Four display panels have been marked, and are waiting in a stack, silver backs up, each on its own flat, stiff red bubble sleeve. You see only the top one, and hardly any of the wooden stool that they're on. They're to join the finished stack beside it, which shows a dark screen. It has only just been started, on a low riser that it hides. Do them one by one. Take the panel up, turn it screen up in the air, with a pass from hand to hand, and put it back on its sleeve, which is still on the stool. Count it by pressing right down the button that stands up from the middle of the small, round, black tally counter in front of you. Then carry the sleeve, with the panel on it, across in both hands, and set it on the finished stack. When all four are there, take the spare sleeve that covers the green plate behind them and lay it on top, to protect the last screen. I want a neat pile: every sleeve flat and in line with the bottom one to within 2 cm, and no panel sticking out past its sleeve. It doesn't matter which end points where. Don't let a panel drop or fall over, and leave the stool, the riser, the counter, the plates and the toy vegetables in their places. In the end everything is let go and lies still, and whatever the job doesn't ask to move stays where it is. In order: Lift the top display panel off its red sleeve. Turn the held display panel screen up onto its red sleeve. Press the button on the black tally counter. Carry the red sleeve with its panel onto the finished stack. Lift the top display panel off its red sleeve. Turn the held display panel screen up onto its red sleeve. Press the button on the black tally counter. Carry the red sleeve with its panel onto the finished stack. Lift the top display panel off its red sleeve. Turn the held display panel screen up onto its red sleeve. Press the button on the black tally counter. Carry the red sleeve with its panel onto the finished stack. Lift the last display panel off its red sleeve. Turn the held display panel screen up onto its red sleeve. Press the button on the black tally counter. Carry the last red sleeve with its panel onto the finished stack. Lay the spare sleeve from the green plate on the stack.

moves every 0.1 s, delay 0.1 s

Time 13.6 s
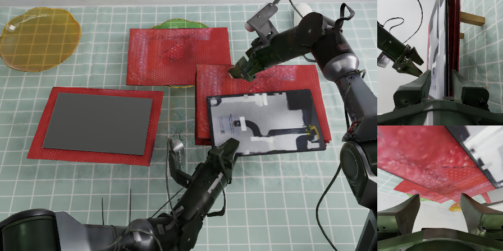C565 R530667369449581529438489422068 L524670318552523582502596472031

R500501500 L500479498504500499492
R500504500 L500478498504500498495
R500507500 L501479498504500497500
R501511500 L501483498503500497477
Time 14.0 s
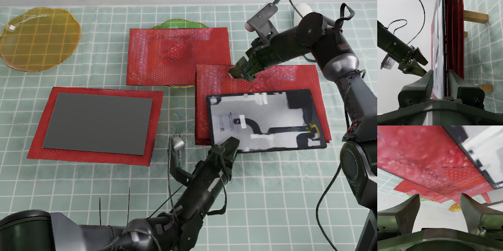C565 R530667369449581529438489422068 L524667319552521583499597476023

R501515501500501499500 L501486498502500497477
R500514502 L501486498501500497491
R500512502 L500495495498501497495
R499509501 L493490488498505498495
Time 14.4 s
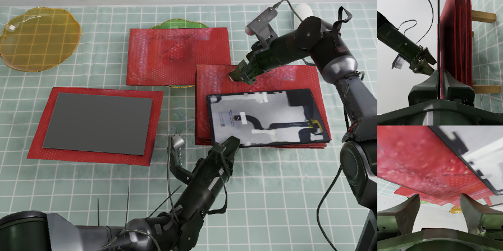C565 R530670369450581529437489423068 L524664319552518584500598479005

R498507499 L485485480498508498495
R498504492 L471482469499512498495
R498503486 L462480463500514498495
R497501480 L463482465500512497495
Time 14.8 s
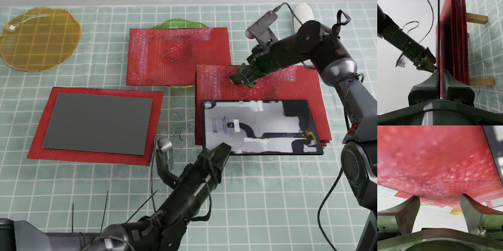C565 R531671367450582529437489423068 L518662313558521579497597476005

R496501477 L468484471500510497495
R496502477 L480486482501506496495
R495503477 L490488490501504496495
R495505482 L496489496501502496495
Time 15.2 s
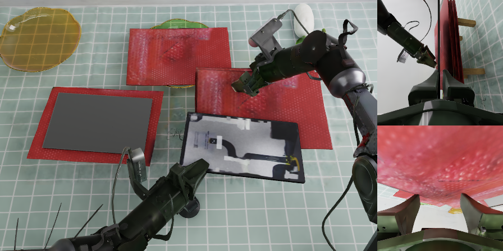C565 R532670361450581531436490424068 L508660305565522572494597476005

R495505488 L498489498501501496495
R498498494 L499489499501500496495
R501492498 L499489499501500496495
R509481498506501500463 L496489500502499496495
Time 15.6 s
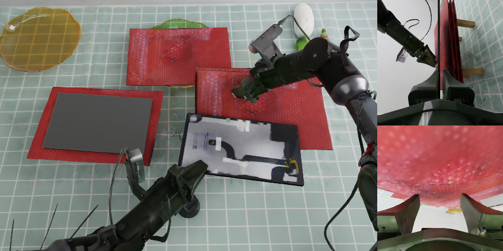C565 R531669357450581531436490424068 L508660304566522572494597475005

R515471498512502499463 L493490501502499498495
R523462492527505496477 L476489507504495502495
R527459488539508493495 L461486513506492505495
R526459482548509488500 L448482524507487509495
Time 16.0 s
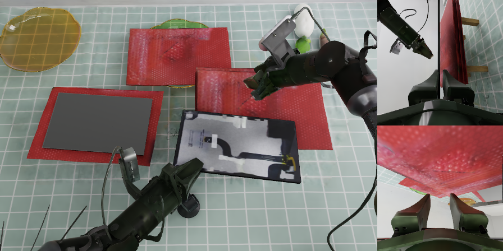C565 R536659355453575546434504425032 L504657305565520573495597478005

R523459477551510485500 L442479531508484511495
R516464470551509480500 L448473539509483513495
R513468466550509476500 L456467544510483514495
R504476465546508469500 L474461549510484513495
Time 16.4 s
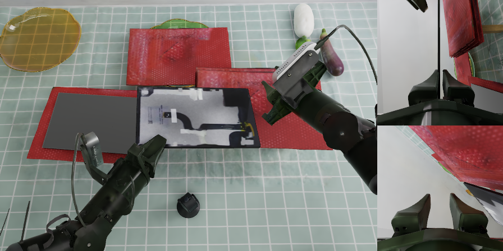C565 R542647345468545583434553446032 L486650316548520585486598486005

R500483464543510464500 L488456551510485512495
R493493470534509465500 L513465544507489509495
R487499476527507468500 L531476536504492507495
R487502485516504477500 L548487524502496503495
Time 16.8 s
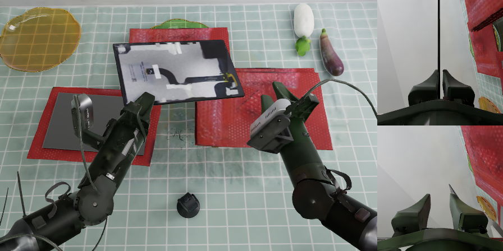C565 R539642334483511598459589482032 L483637332532515593476597493005

R491506492508503485500 L560493515
R496506497503502493500 L563497507
R499506499501501496500 L561499502
R500506499501501497500 L545499499
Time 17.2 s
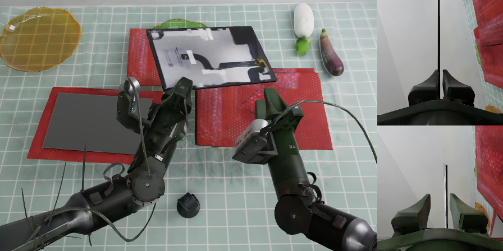C565 R536641332486504599472596493032 L502636337530515594474596493005

R500506499 L530499497
R500506499 L515499498
R500506499 L507498499
R500504499 L504497500
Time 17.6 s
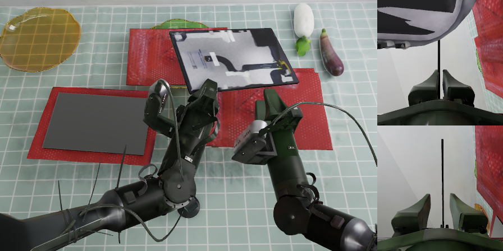C565 R536642332487503599473596493032 L511637336530515594473596493005

L504497499
L504497499
L504498499
L502499499
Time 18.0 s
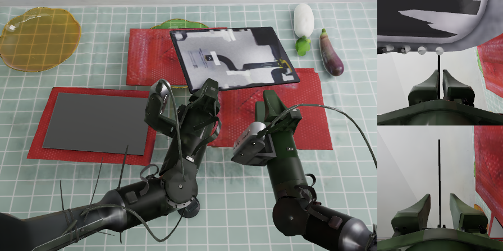C565 R536643331487503599474596493032 L512636336529515594474596493005

hold
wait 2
L492500500
L484500499
L465501497
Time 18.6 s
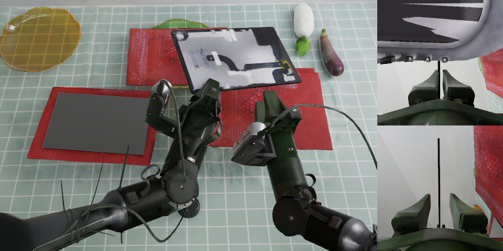C565 R536643331487503599474596493032 L511636336530515594473596493005

L450500496
R505497502498499505500 L439498495
R510494504496499509500 L436498495
R519490511490498520507 L436499494
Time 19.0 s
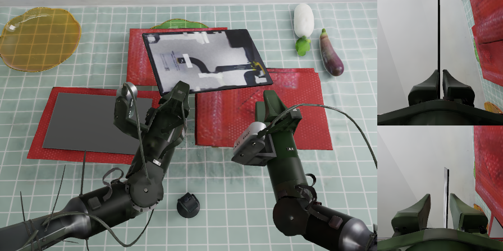C565 R537643332487504599473596493032 L495637335528515595473596493005

R525486517485497528507 L437501493500501500495
R520489526479496532510 L448501493
R512494532475495532507 L459502493
R500504536470493528510 L477502495
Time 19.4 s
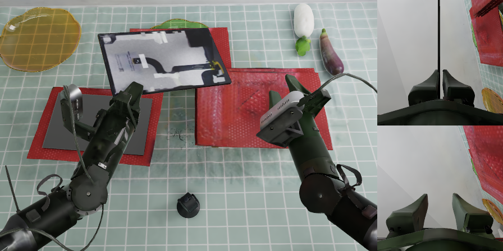C565 R545640338484517597447582477042 L475636334528514595473596494005

R492514537467492525507 L490503496
R483525536464491521509 L497503497
R479531534462491520506 L498502497
R477536530460491516509 L497502497
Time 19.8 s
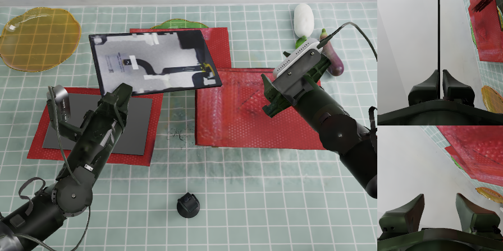C565 R543644352469543585431551449054 L472636334529514595473596494005

R476538527459491513507 L497501498
R475541522459491510510 L498501498
R476543517459492507507
R482536510466494504505
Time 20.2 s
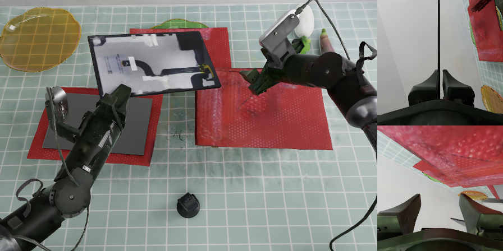C565 R534658362454570555432513428066 L471636333529515595473596493005

R487528504473495503500
R494513500485497501500
R499503498493499501500
R502497498
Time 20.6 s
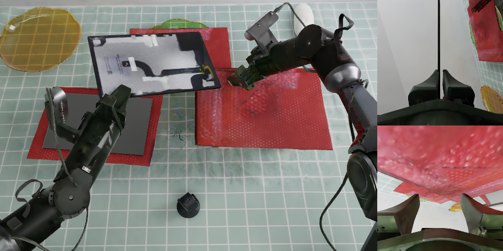C565 R530668365450581532436491424069 L471636333529515594473596493005

R502494499
R502494499
R502495499
R502496499
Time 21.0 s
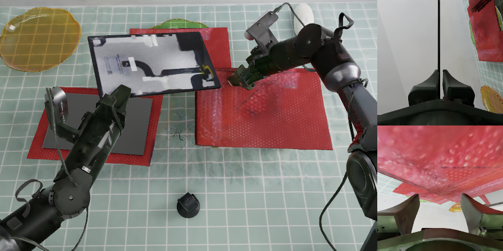C565 R530668365450581531436490424069 L471636333529515594473596493005

R502497499
R501497499
R500498500
R500498500
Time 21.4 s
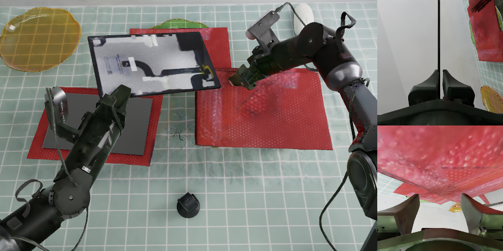C565 R530668364450581531436489424069 L471636333529515594473596493005

R499498500
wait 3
R500501500
R500503500
R500508500
R500513500
R500515500
R499513501
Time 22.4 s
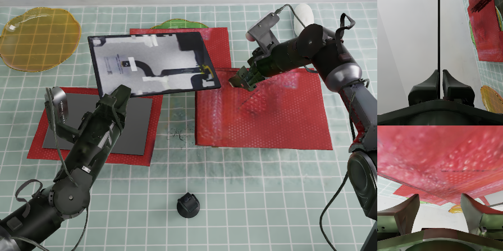C565 R530669364450581530436489424069 L471636333529515594473596493005

R498509496
R498506490
R498503484
R496501480
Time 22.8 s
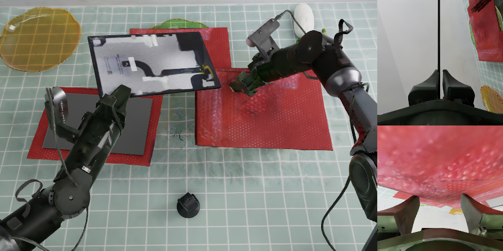C565 R531671362451581531435490424069 L471636333529515594473596493005

R496502483
R496503488
R498498494
R500494498
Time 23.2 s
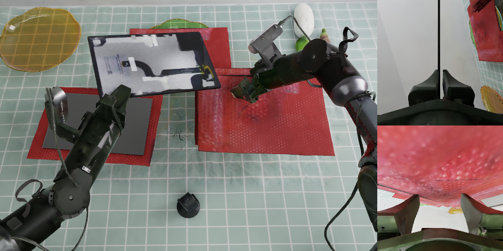C565 R531670358451581532435490425069 L471636333529515594473596493005

R508483499505500500462 L500500501
R513473498510501499462
R522462493524504497476 L503497503
R527459489536507494495 L506495506
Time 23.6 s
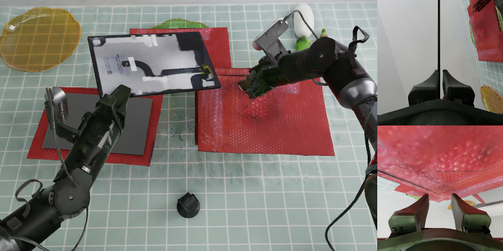C565 R533663356451579538435495424035 L471636333529515594474596493005

R527459483546509489500 L510493508
R525458479551510486500 L515493510
R518462471551509481500 L518498508
R514467467550508476500 L519500505500499502495
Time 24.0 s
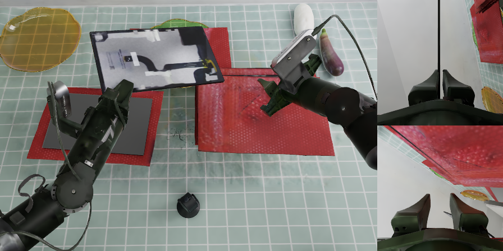C565 R542650349464556575431538438032 L473634335529515594475597493005

R505475465546508471500 L518503501
R501482464543509465500 L517505498
R494492469535509465500 L526504501
R488498474529508466500 L536502504
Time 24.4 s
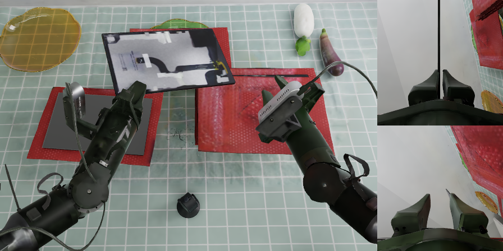C565 R540642337479520596450582472032 L479635334529515595475596492005

R487502484518505476500 L551499507
R490507492510503484500 L560497509
R496507497504502492500 L563498507
R500507499501502496500 L562500504
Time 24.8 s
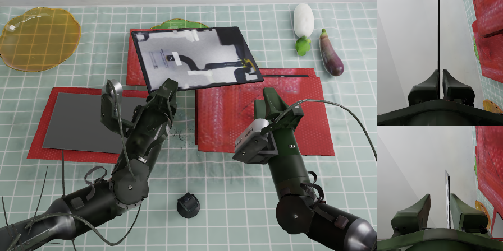C565 R536641332485504599471595492032 L495635336529515595475596492005

R501506499500502497500 L547502500
R501506499500501497500 L534503498
R501506500 L518502499
R502506500 L509500500
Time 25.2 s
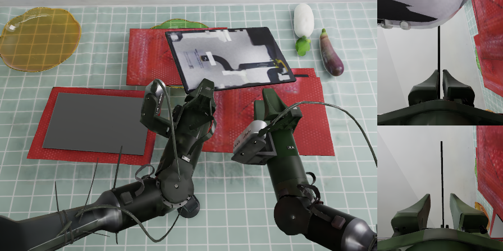C565 R536642331486503599472596493032 L510636336528516595474596492005

R501505500 L504499500
R500502500 L504499500
L504500500
L504500500
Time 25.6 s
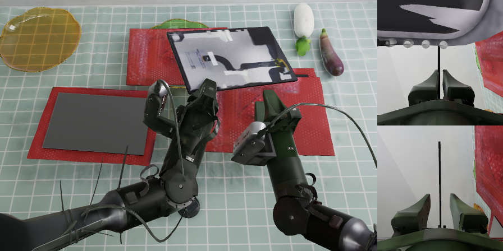C565 R536643332487504599474596493032 L511636336527516595474596492005

L504500500
L503499500
L502499500
hold
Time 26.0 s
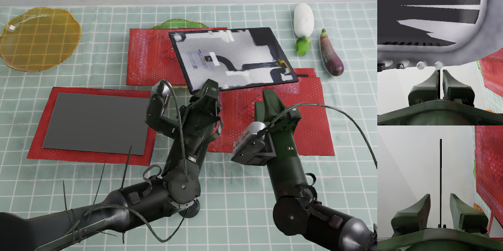C565 R536643332487504599474596493032 L511637336527516595473596492005

hold
hold
hold
hold
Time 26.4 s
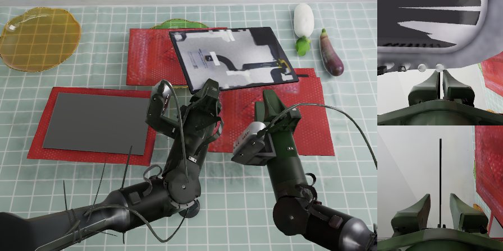C565 R536643332487504599474596493032 L512637336528515595473596493005

hold
R499500503
R499501506
R498501513
R497500519
R496499524
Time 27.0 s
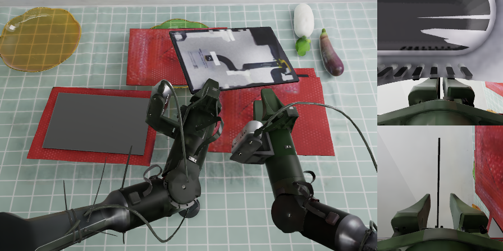C565 R536644334486503599476597493032 L512636336528515595473596493005

R494499525
R495499522
R496499518
R498499511
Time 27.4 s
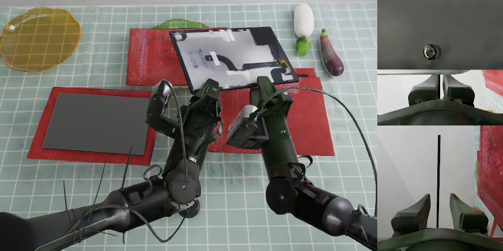C565 R534644341487503599476597494032 L512636336528515595473596493005

R498499506
R499499503499500502468
R500499503499500502468
R500498503499500502483
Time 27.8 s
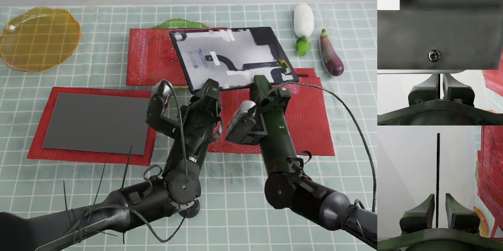C565 R534644342486503599476597494012 L512637336527515595472596493005

R499499502498500501495
hold
hold
hold
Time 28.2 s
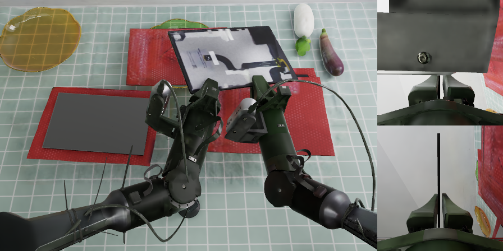C565 R534644343486504599474596493006 L511637337527515595473596493005

hold
R501499500 L502500498499501500526
R501499500501500501496 L502501498499501500526
R502497500 L500502495499501500518
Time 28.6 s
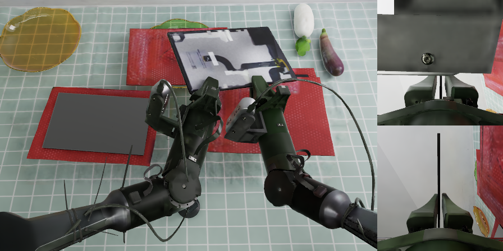C565 R533645343486506599475596491006 L511636337527514595473596493020

R503493500503501502496 L498504491
R503492500503501502496 L493504480
R502492500503501502496 L488503470499501501500
R502490499502501511496 L478507460500507499500
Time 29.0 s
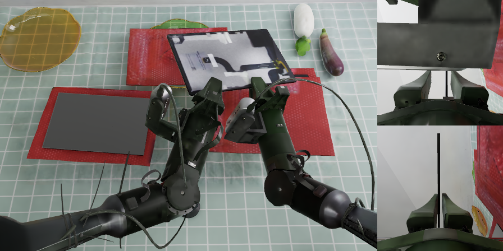C565 R533645343485507599475596490006 L512635332529514595474596494030

R502488498501502521496 L469511454502512498500
R502485495499502538496 L462522449502519495500
R502481493498503551496 L461530445501525493500
R503479491498503559496 L466542443497529493500
